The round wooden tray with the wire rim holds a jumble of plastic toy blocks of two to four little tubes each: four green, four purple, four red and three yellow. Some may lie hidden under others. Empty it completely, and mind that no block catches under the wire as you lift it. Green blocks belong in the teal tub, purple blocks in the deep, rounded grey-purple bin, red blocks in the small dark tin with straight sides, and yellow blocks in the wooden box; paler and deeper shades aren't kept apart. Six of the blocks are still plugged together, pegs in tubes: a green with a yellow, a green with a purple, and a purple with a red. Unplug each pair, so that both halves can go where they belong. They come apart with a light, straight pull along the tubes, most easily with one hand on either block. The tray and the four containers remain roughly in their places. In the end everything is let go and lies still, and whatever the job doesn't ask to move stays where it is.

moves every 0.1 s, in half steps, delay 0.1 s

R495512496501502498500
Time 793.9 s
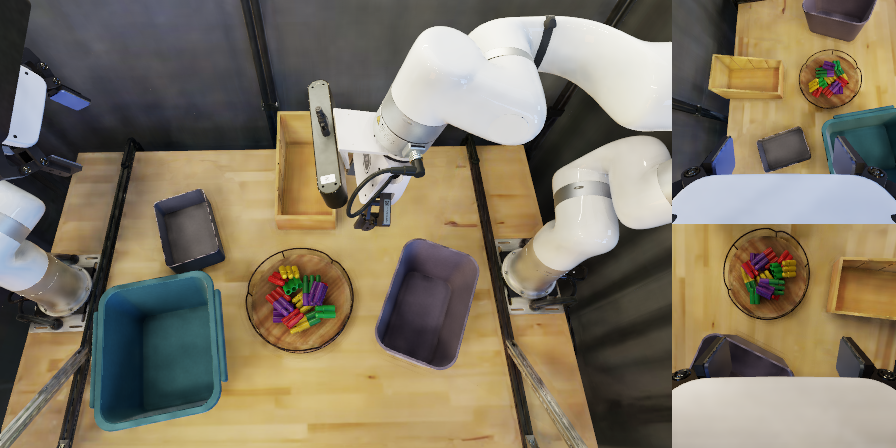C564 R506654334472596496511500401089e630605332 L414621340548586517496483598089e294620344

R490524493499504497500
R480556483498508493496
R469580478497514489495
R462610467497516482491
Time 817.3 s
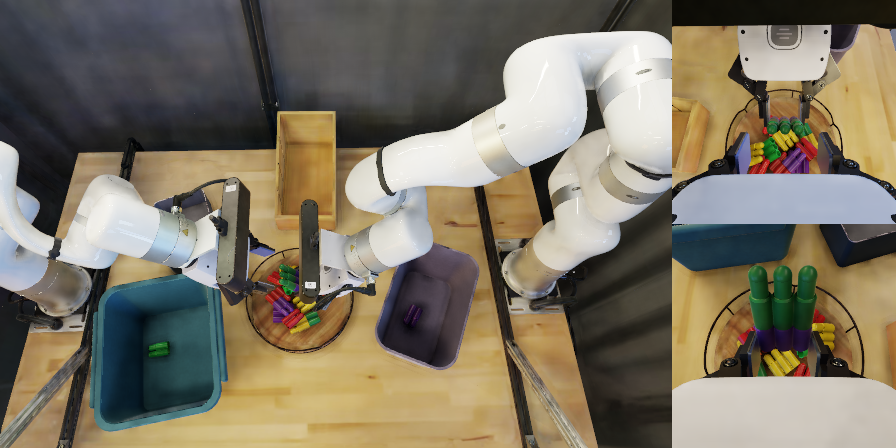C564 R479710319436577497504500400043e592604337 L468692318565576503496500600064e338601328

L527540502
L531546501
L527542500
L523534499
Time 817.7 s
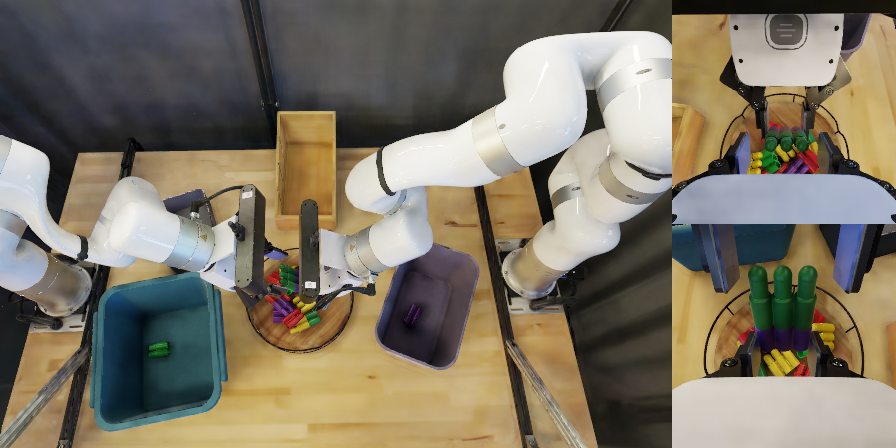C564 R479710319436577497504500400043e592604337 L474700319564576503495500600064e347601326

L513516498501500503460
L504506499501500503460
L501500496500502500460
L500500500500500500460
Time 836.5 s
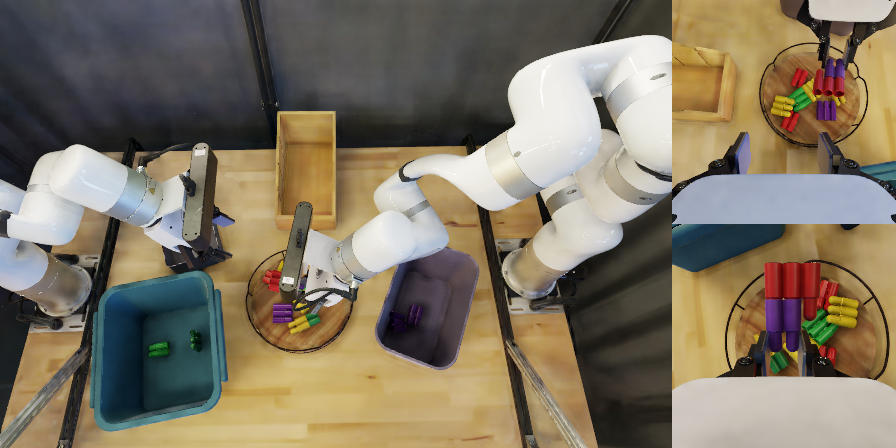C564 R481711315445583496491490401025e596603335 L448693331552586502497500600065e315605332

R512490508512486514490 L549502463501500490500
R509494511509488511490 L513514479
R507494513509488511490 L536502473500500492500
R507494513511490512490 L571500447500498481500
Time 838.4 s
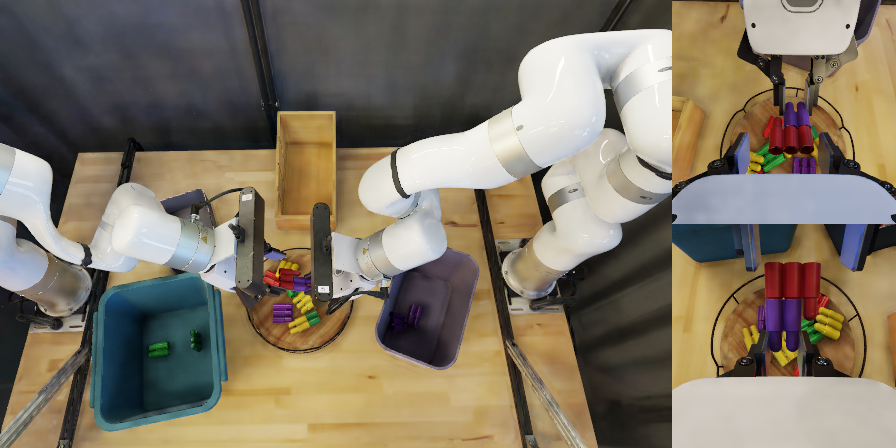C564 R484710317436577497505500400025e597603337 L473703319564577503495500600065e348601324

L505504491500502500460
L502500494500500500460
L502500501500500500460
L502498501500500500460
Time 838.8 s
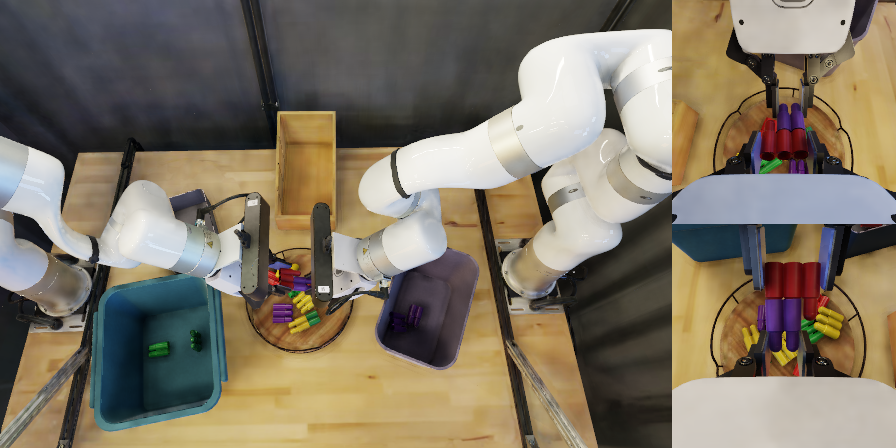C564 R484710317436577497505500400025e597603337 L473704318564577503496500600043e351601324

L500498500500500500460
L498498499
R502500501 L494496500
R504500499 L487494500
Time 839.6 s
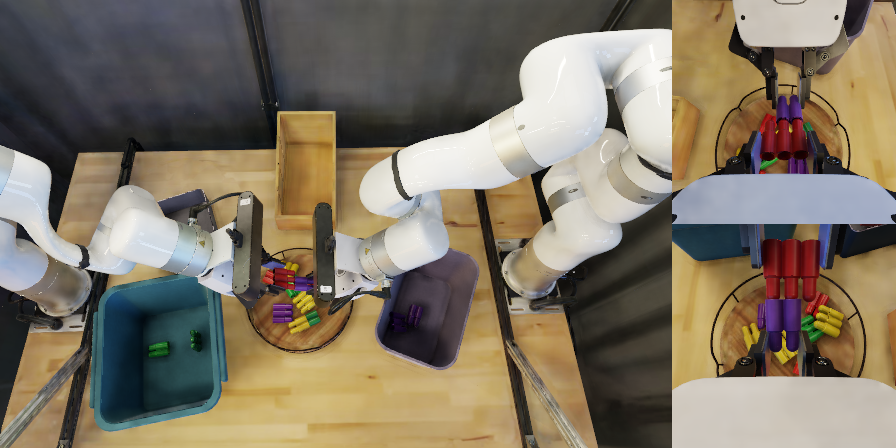C564 R485710317436577497505500400025e598603337 L470702318564577502496500600043e345601323

R508504500 L478492504
R506502500 L484494503
L489496503
L493498502
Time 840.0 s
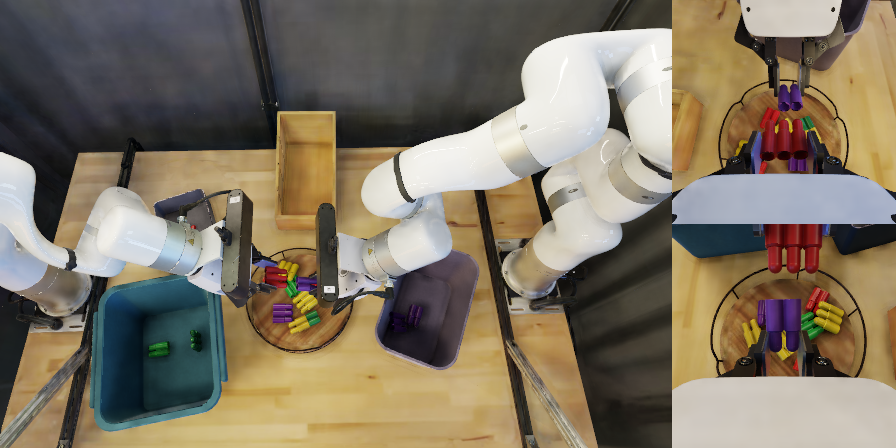C564 R486710317436577497505500400025e598603337 L466700318564577503496500600043e341601323

hold
hold
hold
hold
R503496497501500496490
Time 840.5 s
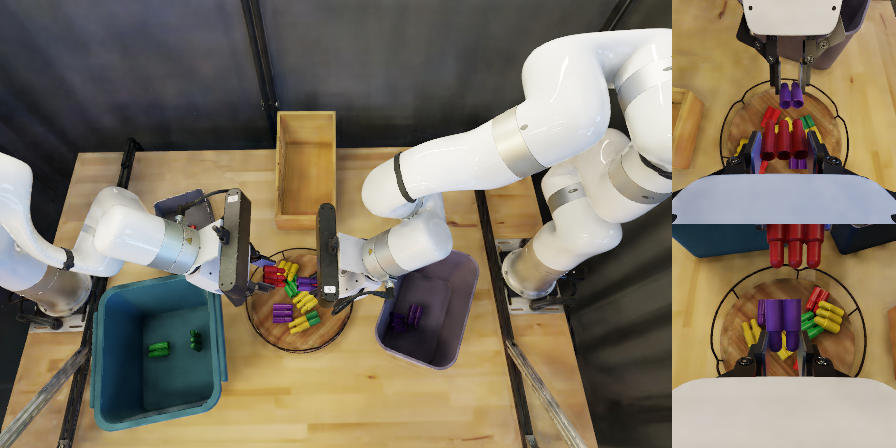C564 R487710317436577497505500400025e599603337 L466700318564577503496500600043e341601323

R504492499502498492490
R510492501503498490490
R514496502503498490490
R530488505507498485490 L491504508499498504490
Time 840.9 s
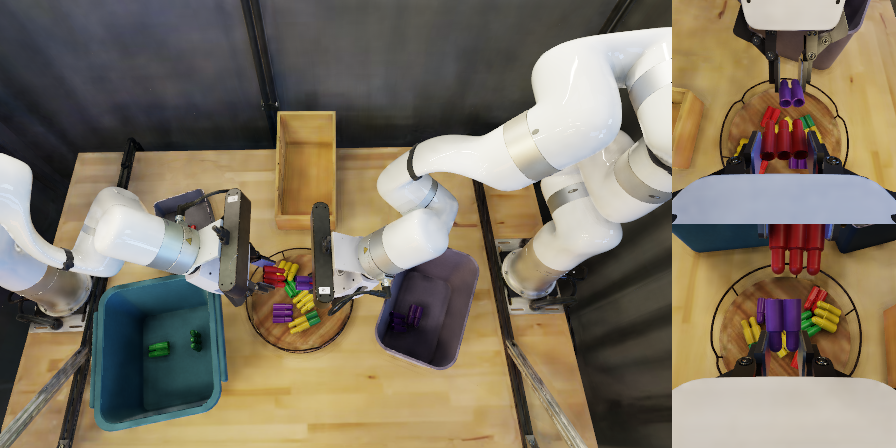C564 R487708317441580498507503400025e605602338 L466700318564577503496500600043e340601324

R542490507507496479490 L491504508
R565478500505492470490 L487506515499496504490
R604482510509490465490 L461518532496494513490
R623476507506490468490 L436528549493490523490
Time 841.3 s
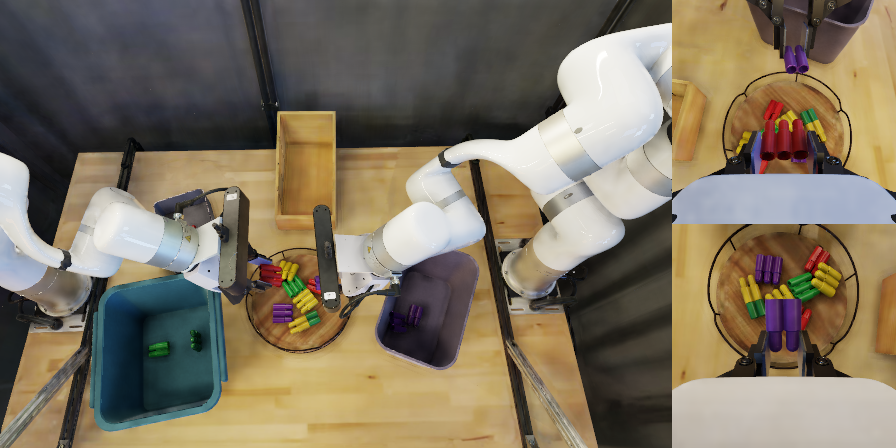C564 R503706319461592502515508401025e617603344 L461703320559581502495501600043e337601326

R636488509507488464490 L415534576488482530490
R636490507508484461490 L403538583487482534490
R630494505507486464490 L400536584489480534490
R630498505504488468490 L399538581491480535490
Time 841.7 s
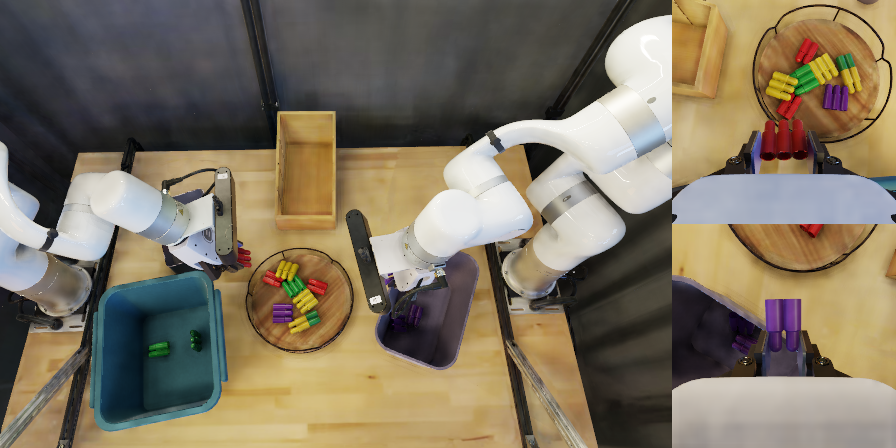C564 R532706321489599506526508404025e633608353 L441712336535594502482505598043e327602332

R610510505504486466490 L402538578492482533490
R586518506504484461490 L402540578494482532490
R547536504503488463490 L418540567495482528490
R512550502503492471490 L435538553497484524490
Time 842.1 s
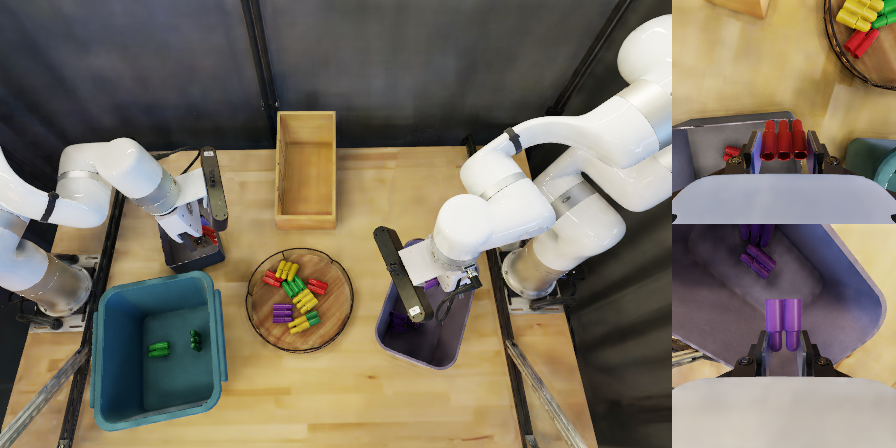C564 R551710322515599508538502408025e633609355 L421720351512599500469503595043e325603332

R504580501503496484490 L463542530500488521490
R501602503502500494490 L485544514498492518490
R513594506 L494554505499496510490
R513576506 L498560506
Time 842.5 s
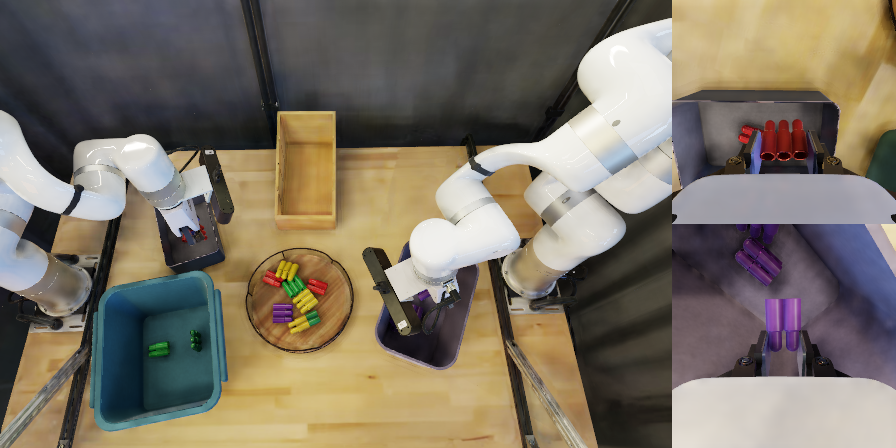C564 R551727322521597509540500408025e620604348 L417729356502600500463501593043e334602332

R507550504 L492552500
R507536504 L492538500
R502518501501500498518 L497518501501500503518
R504506501501500498518 L496508501501500503518
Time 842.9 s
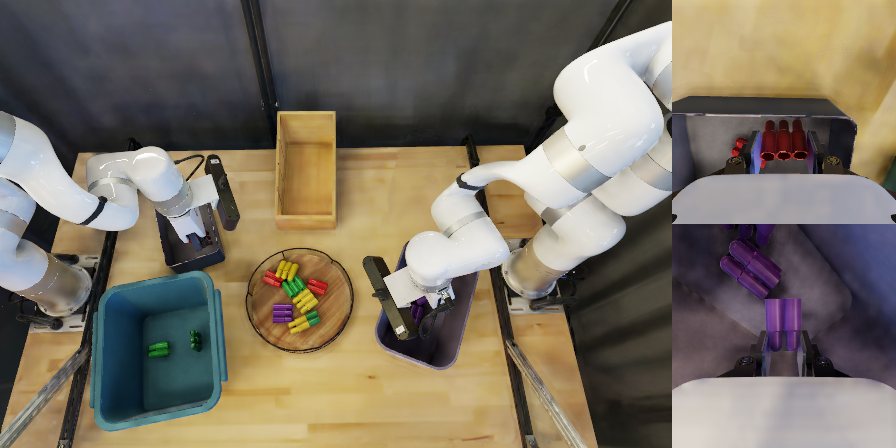C564 R551735322522597510540500408025e614603344 L416737356500600500462500593044e342601331

R500500500500500500516 L500502500500500500516
R500500500500500500505 L500500500500500500505
hold
hold
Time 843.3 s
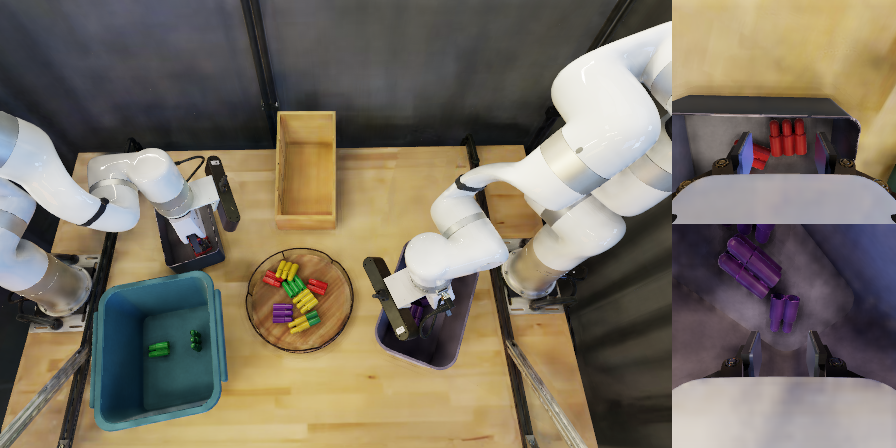C564 R551735322522597510540500408041e613603344 L416737356500600500462500593059e342601331

hold
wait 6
R500486500 L500486500
R500474500 L500470500
R494440498 L506436502
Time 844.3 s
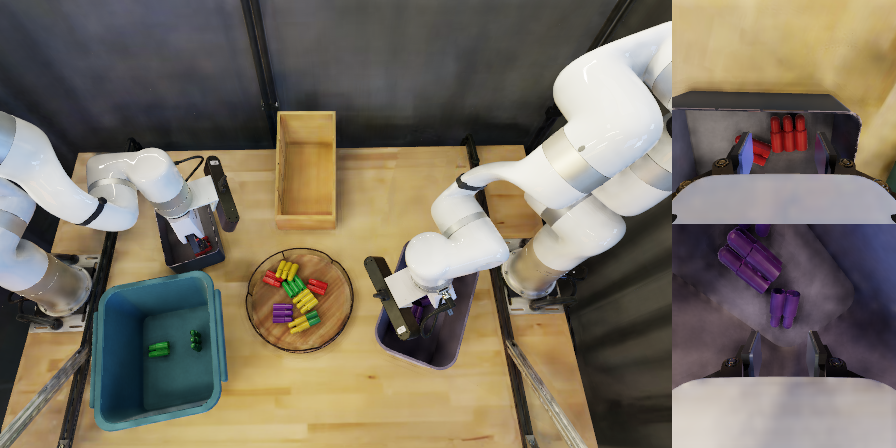C564 R552732322523597510540500408041e616603346 L415735355499600500462499593059e338601332

R494414498 L508412500
R487406496498502508500 L515422500500500494500
R489412496498504508500 L512446502
R471434493498508508500 L504476501
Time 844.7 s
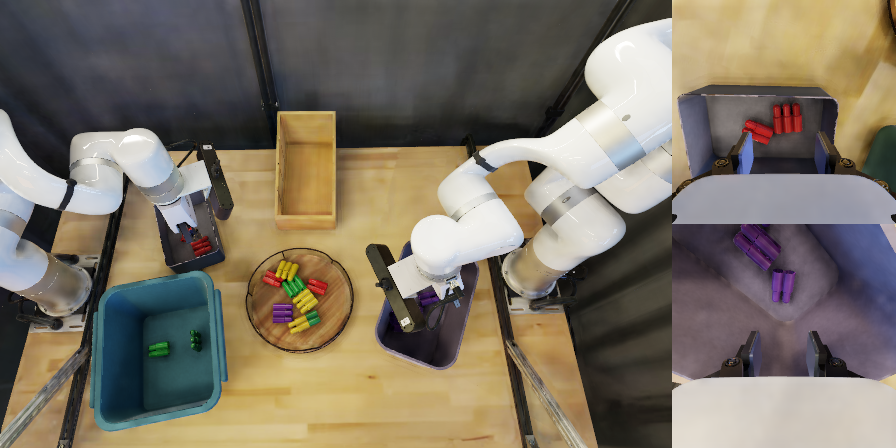C564 R552715323523597510539500408041e624605350 L415721355499600500462500593059e328602332

R451454491499510510500 L506490502
R418472489500510508506
R387480485500510508506
R370492486500510506507
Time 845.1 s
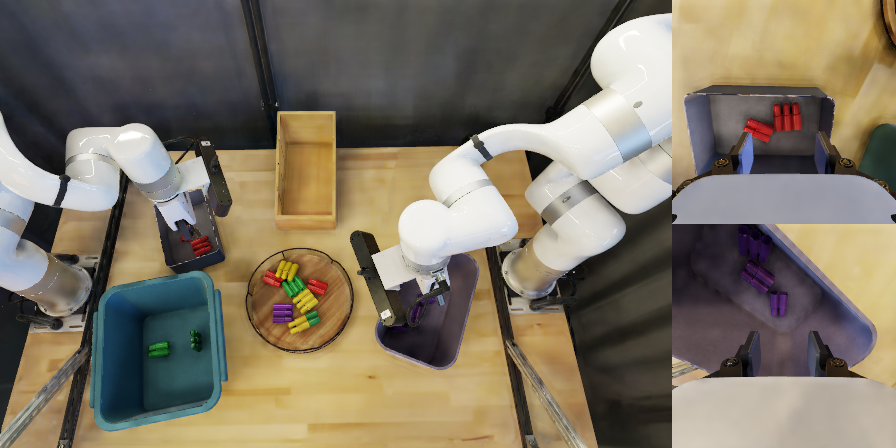C564 R536708320517598507532502405045e619604346 L415720356500600500462500593059e326603332

R362498486500510506500
R359500487500512506505
R358500485500512508500
R358502485500512508505
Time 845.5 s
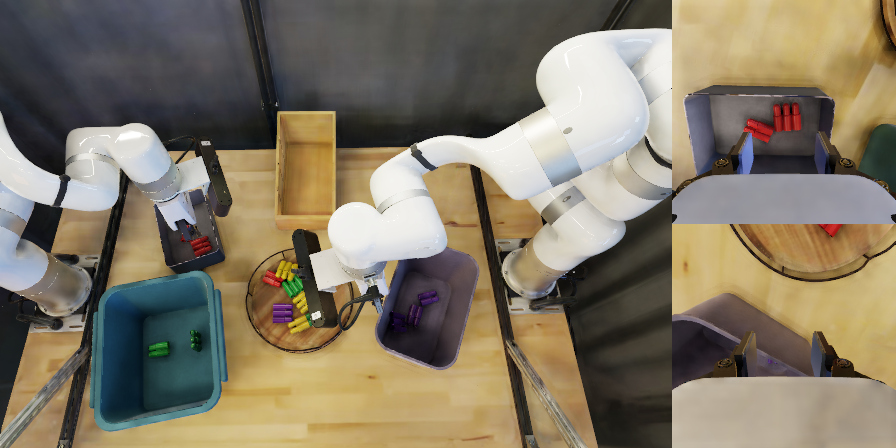C564 R508708316512599505524502403050e597604334 L416720356500600500462500593059e326603332

R356502484500512508500
R356510484500512508505
R358518485500512508500
R379554485499514510506
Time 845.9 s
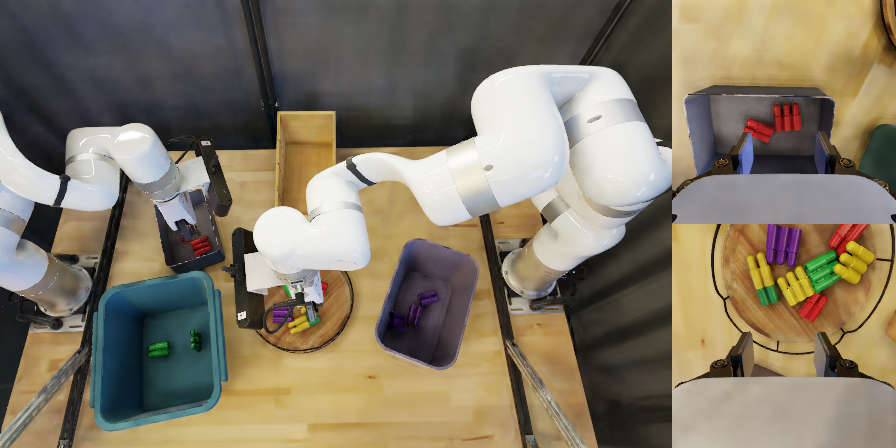C564 R479709313507600502514501401055e577612325 L416720356500600500462500593059e326603332

R395584486499514510505
R442600492498512506505
R470598497498510506500
R494570500499506502500
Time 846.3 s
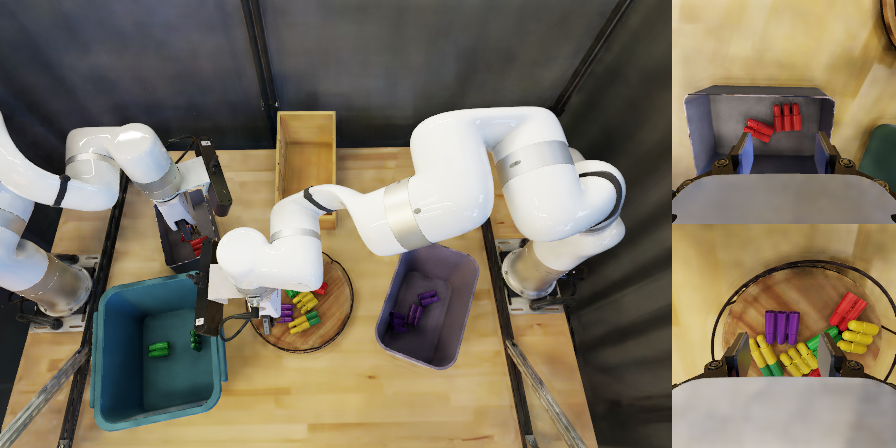C564 R463727311499600500505500400061e563621320 L416720356500600500462500593059e326603332

R502546501
R500520500
R502506501
hold
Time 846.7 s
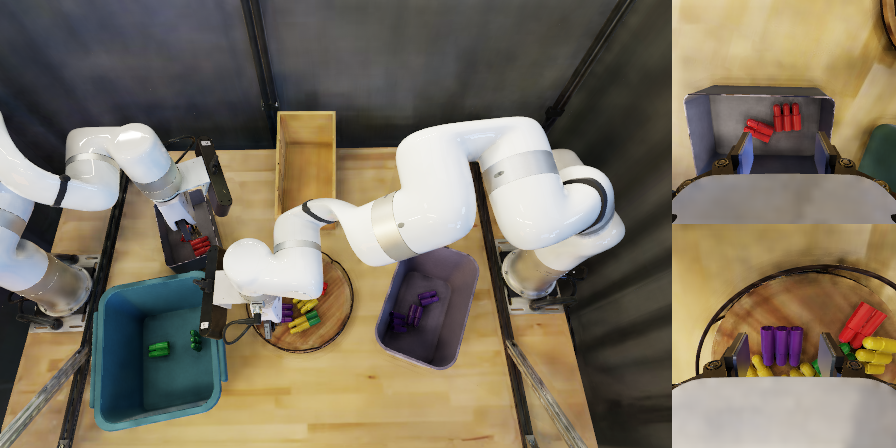C564 R464733311500600501504501400061e560624319 L416720356500600500462500593059e326603332

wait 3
R500508500
R498516499
R500522500498502499500
R502522501
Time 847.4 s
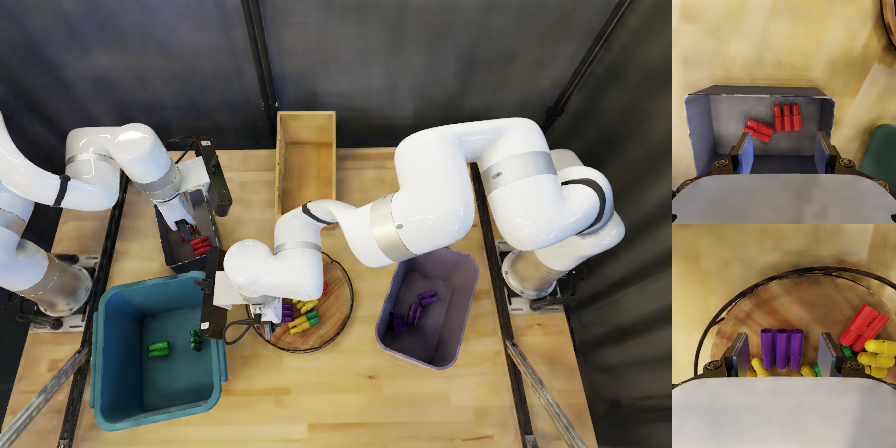C564 R463735311500600500503500400061e560624319 L416720356500600500462500593059e326603332

R502520501
R503522499
R500522500
R502516501
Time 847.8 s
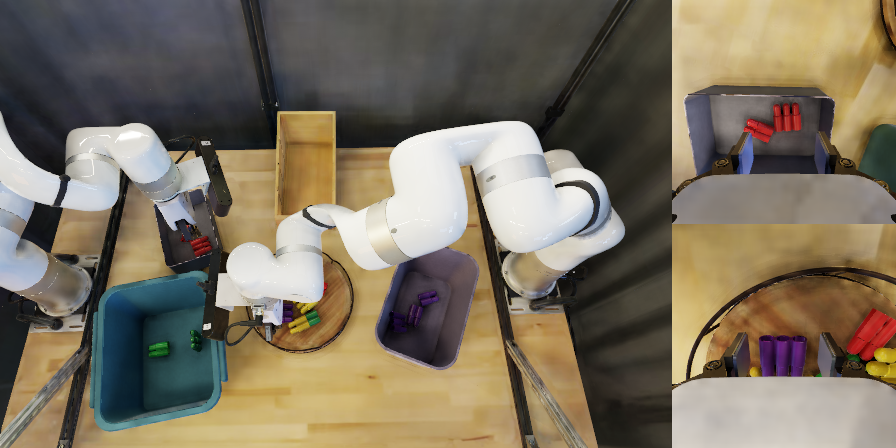C564 R464739311500600500503500400061e558625319 L416720356500600500462500593059e326603332

R500508500
hold
hold
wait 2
R500500500500500500460
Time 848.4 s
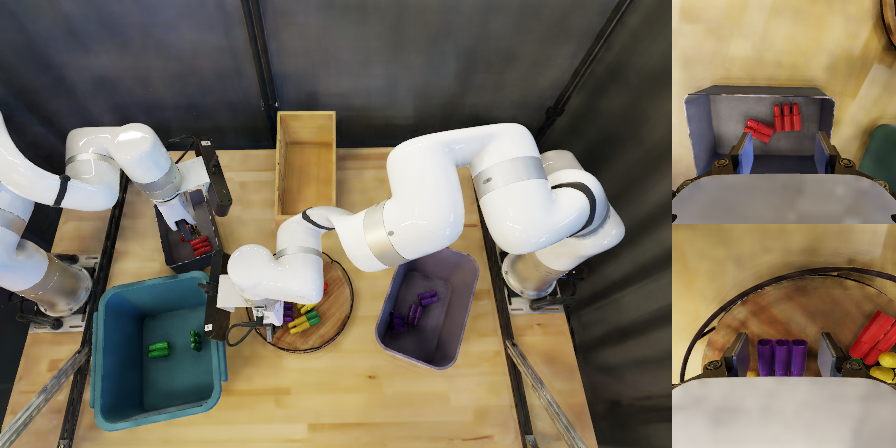C564 R464740311500600500503500400061e558626319 L416720356500600500462500593059e326603332

R500500500500500500460
R500500500500500500460
R500500500500500500460
R500500500500500500460
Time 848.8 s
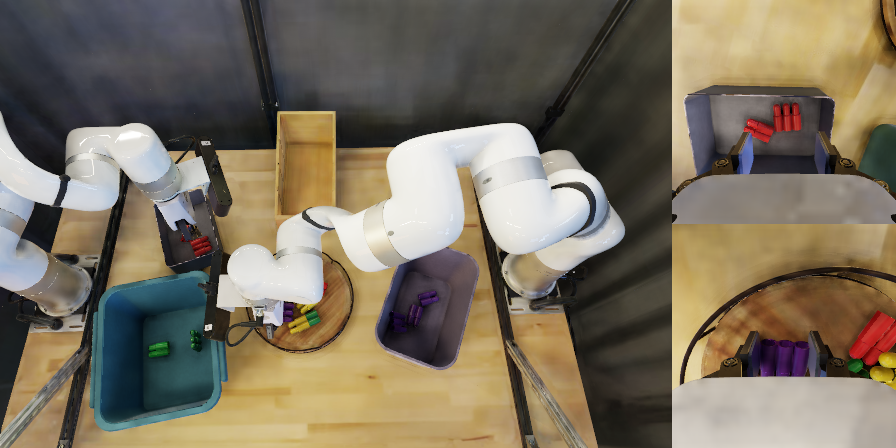C564 R464740311500600500503500400042e558626319 L416720356500600500462500593059e326603332

R500500500500500500460
R500488500
R500476500
R498452499
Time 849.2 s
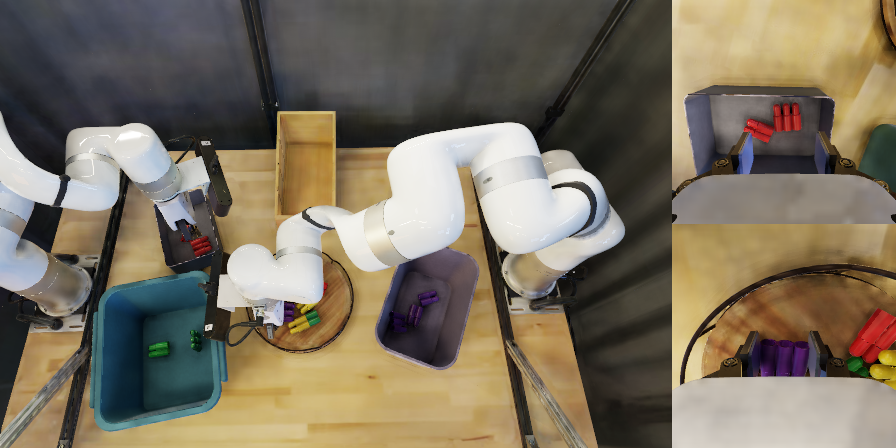C564 R464738311500600500503500400042e559625320 L416720356500600500462500593059e326603332

R498436499
R508416500
R520406502
R558408503
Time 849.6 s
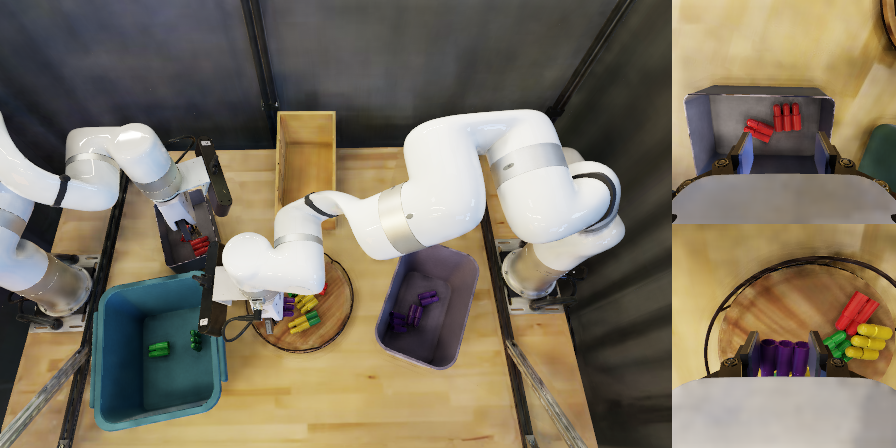C564 R467723311501600500503500400042e567618322 L416720356500600500462500593059e326603332

R591416505
R597434505
R582448507
R557468505
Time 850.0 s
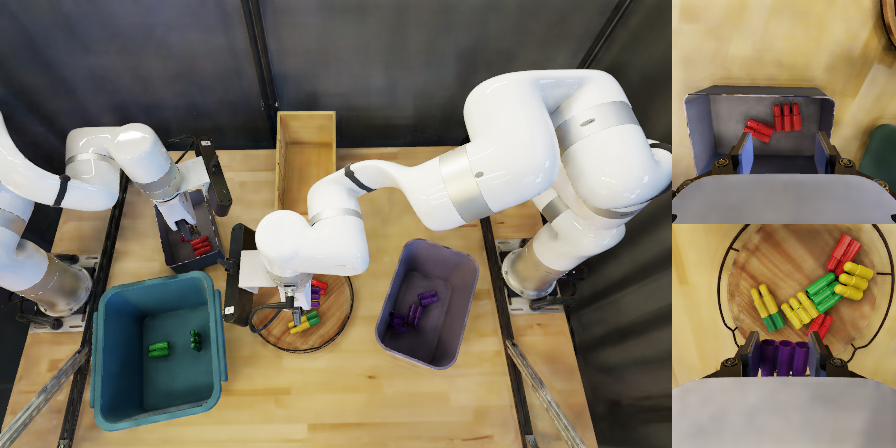C564 R484709312500600500503500400042e581609327 L416720356500600500462500593059e326603332

R535478501
R516490501
R504496499
hold
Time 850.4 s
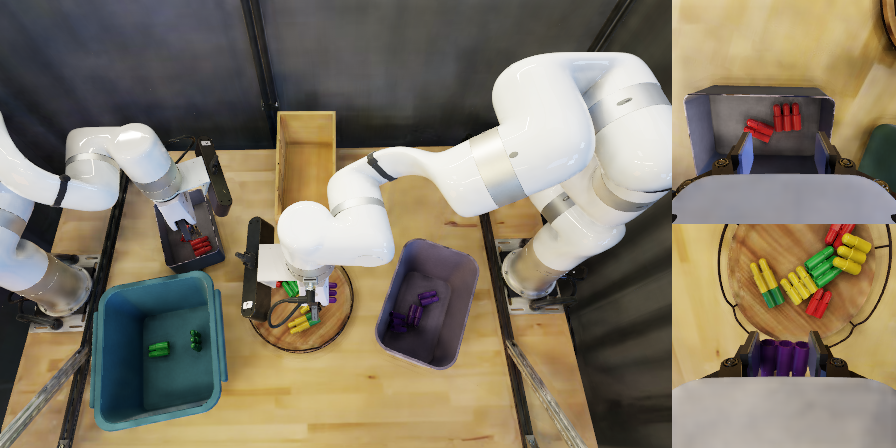C564 R488706312500600499503499400042e588606330 L416720356500600500462500593059e326603332

hold
R516500501
R531500501
R566500504
R595500505500502500490
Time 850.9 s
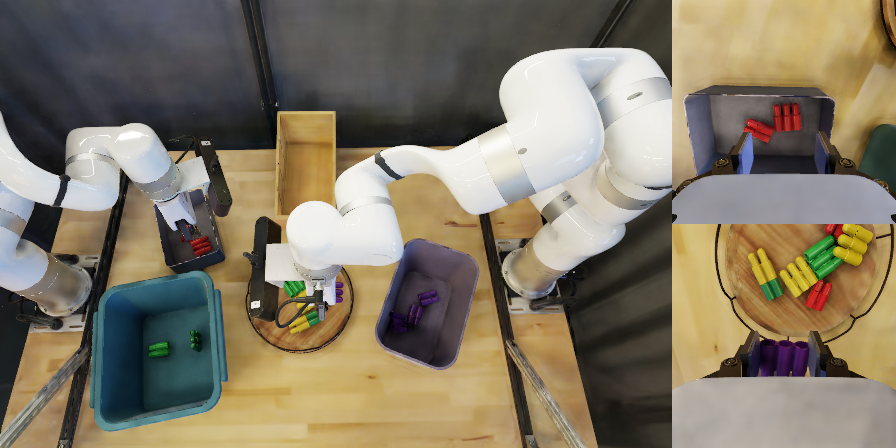C564 R495707313500600500503500400042e595604333 L416720356500600500462500593059e326603332

R626500506
R645500506
R653500506
R651500506
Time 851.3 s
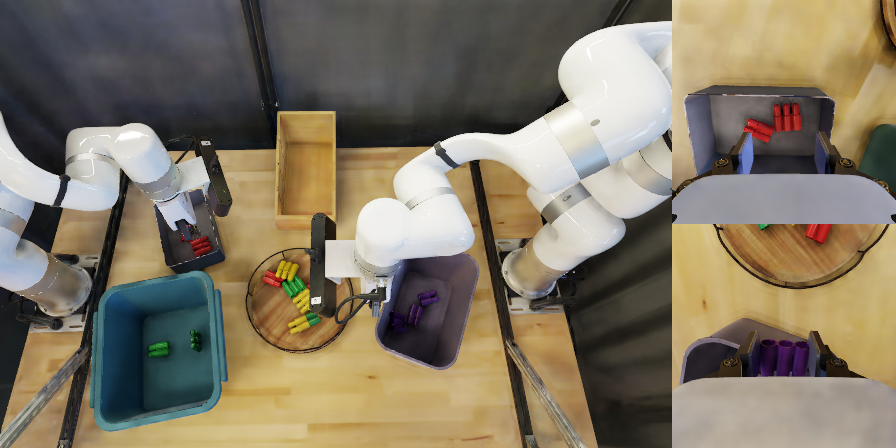C564 R523707315500600500501500400042e617604343 L416720356500600500462500593059e326603332

R632508506
R611516506
R570536503
R531550501
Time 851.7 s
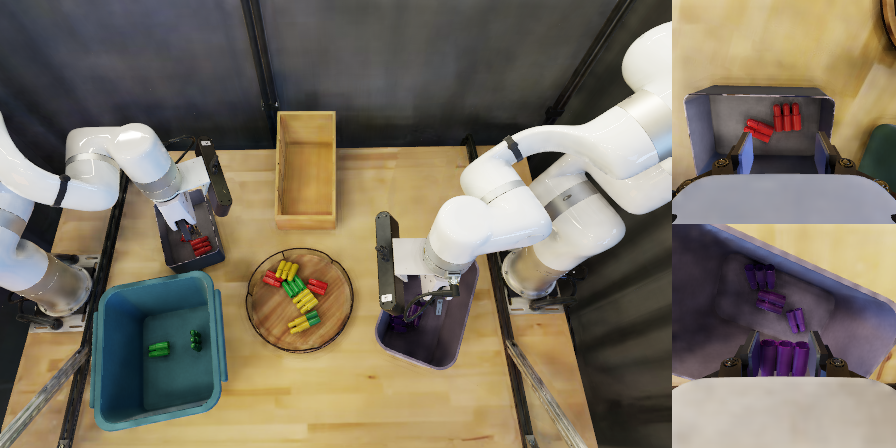C564 R544710315499600499502499400042e636608352 L416720356500600500462500593059e326603332

R516582503
R510606503
R513604504502502494490
R515586505502502494490
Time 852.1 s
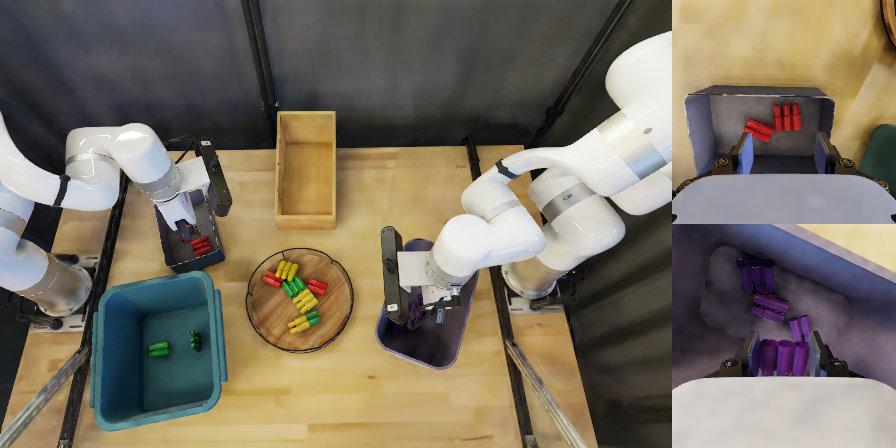C564 R545728315498600499502499400042e630606348 L416720356500600500462500593059e326603332

R509558505
R511540506
R503520503503500499518
R504508501503500499518
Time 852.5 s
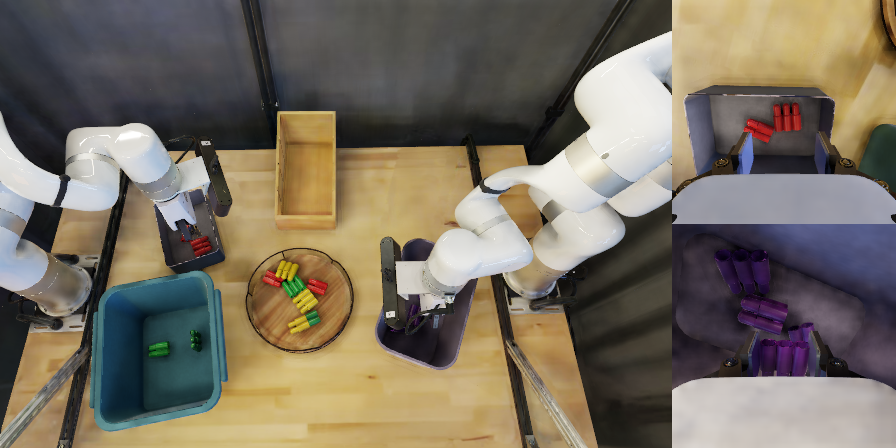C564 R547737316500600500501500400043e621603344 L416720356500600500462500593059e326603332

R500500500500500500516
R498498499500500500506
hold
hold
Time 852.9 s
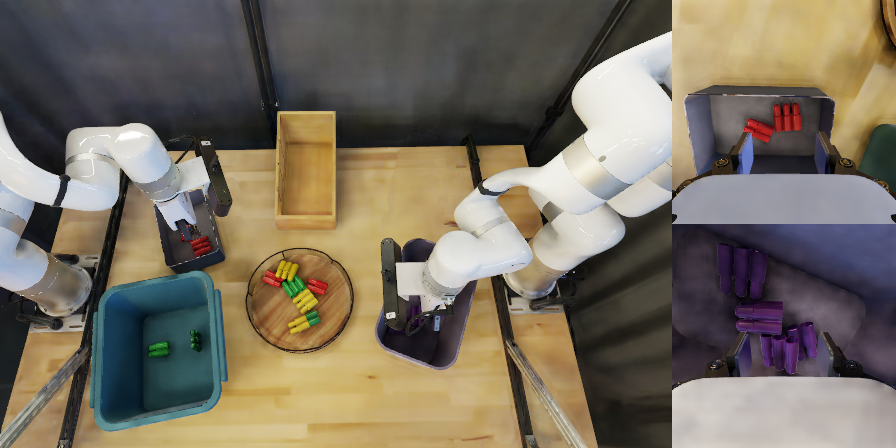C564 R546737316500600500501500400059e621603344 L416720356500600500462500593059e326603332

hold
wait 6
R500488500
R500474500
R496438499
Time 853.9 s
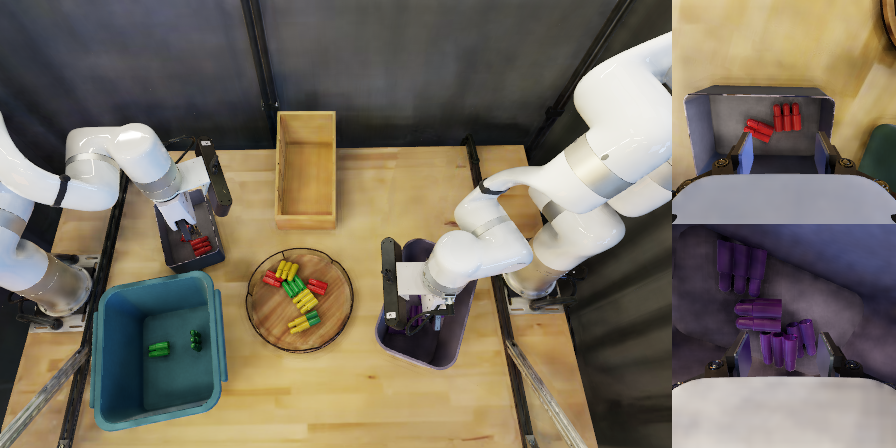C564 R547734316501600501501501400059e625605345 L416720356500600500462500593059e326603332

R494410498
R487394494496518505500
R489392494498538506500
R477422495498552506500
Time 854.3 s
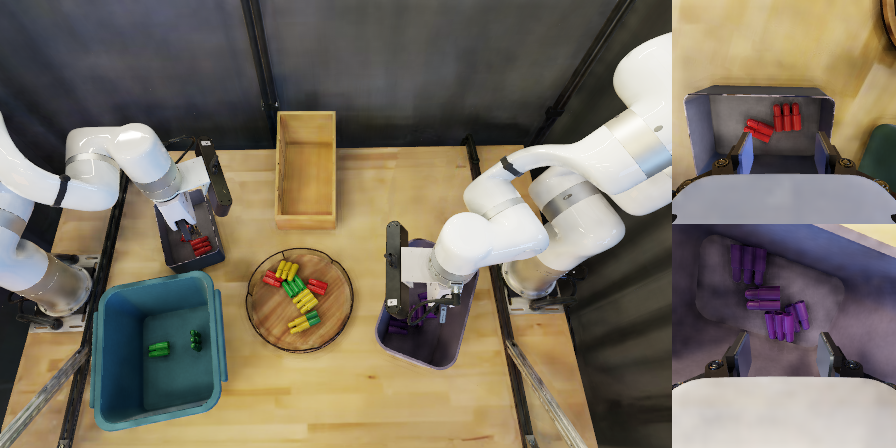C564 R548716316502600501486501401059e635608349 L416720356500600500462500593059e326603332

R465452491499558504500
R433474487500570500500
R395476482502580501500
R375488477503576499500
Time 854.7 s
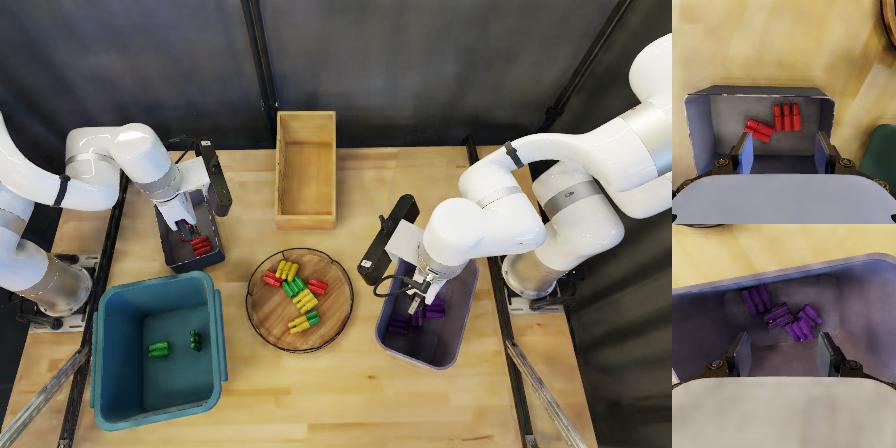C564 R534708314500600500436500423059e629606343 L416720356500600500462500593059e326603332

R365496474500570500500
R365500474500576500495
R365500474500584500495
R368506473498584499495
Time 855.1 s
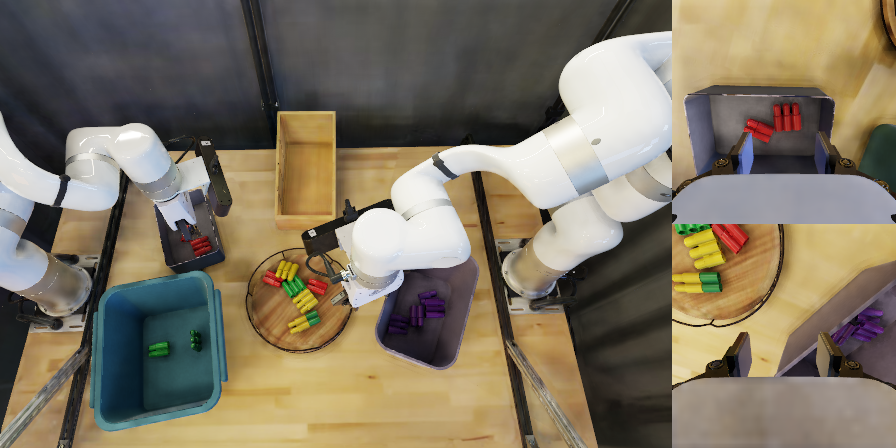C564 R506707309500600500403500475056e603603334 L416720356500600500462500593059e326603332

R371510476498584499500
R386524481500586500500
R399538483500586500500
R425562487501586498500
